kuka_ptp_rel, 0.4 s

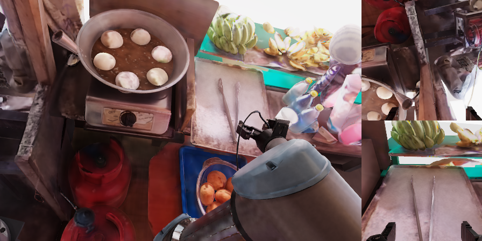R joints 49 -84 144 -187 -50 142, 535 -369 163, 77 18 -62, 21 -98 -2, 87. L joints 72 -126 111 -102 -81 -15, 372 369 439, 48 0 -88, 0 100 0, 88. Camera -15 -12 912, 53 -12 -84, 19 -95 26

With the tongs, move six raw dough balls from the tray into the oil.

R: PTP_REL {A1 0.07, A2 0.05, A3 -0.02, A4 -0.08, A5 -0.05, A6 0.08}
R: GRIP(87.3)
L: GRIP(87.6)
